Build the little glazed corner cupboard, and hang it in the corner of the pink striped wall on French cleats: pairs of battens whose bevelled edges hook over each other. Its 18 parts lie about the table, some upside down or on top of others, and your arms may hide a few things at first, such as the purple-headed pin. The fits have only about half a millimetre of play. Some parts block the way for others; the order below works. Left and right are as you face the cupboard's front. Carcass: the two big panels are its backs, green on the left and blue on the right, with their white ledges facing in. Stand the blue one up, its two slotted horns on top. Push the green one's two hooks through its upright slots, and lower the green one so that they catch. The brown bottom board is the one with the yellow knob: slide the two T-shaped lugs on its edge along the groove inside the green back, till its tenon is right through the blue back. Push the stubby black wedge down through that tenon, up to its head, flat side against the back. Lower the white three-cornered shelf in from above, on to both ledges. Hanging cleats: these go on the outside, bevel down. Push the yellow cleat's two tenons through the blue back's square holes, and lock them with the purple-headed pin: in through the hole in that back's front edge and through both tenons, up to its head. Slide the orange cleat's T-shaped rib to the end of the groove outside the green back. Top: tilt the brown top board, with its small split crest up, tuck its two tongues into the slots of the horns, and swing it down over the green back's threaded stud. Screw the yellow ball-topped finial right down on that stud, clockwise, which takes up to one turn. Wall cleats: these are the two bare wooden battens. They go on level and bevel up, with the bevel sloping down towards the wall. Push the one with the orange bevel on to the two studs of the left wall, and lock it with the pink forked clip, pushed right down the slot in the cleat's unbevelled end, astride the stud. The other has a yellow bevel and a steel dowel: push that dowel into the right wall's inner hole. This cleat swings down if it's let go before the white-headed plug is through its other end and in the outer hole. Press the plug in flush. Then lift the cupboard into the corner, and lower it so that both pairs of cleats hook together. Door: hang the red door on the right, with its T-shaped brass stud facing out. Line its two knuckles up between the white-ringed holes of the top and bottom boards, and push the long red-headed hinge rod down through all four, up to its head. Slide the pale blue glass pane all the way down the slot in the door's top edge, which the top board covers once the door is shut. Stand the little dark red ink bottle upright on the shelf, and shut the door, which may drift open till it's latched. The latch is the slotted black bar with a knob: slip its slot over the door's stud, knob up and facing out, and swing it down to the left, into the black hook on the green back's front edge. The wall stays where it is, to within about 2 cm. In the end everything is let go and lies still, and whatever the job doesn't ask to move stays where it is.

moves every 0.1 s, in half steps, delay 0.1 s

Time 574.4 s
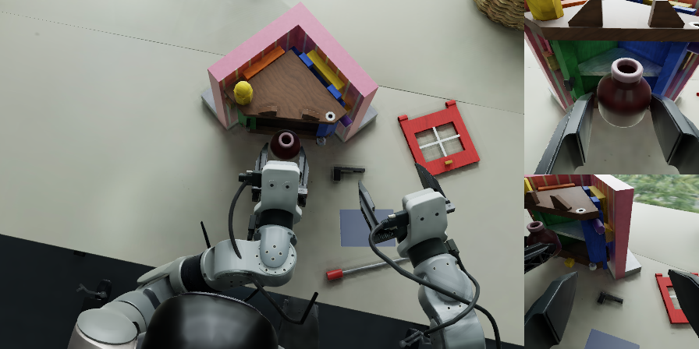C575 R544692301472528592595499530080e562685214 L509698314511525596599500489045e464706261

hold
hold
L500500513
L502498525
L500500536
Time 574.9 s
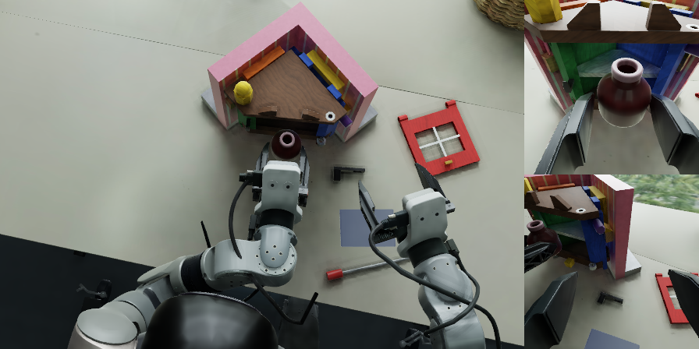C575 R544692301472528592595499530080e562685214 L510698315512524596599500488045e465706261

L497502539500498500490e508496504
L498502541e508496504
L496498542
L494502542
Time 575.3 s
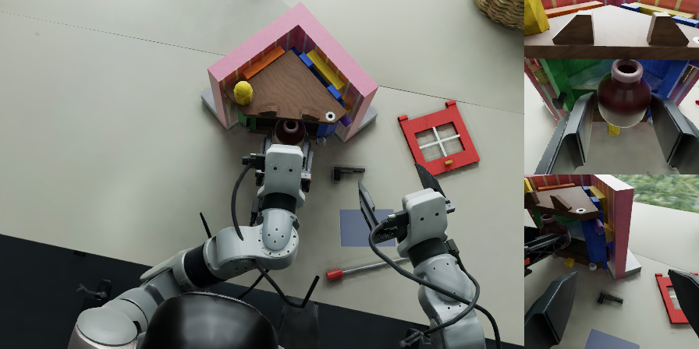C575 R544692301472528592595499530080e562685214 L510698321512525596599499487045e466705263

L498500541
L497500539
L496500536
L494500530
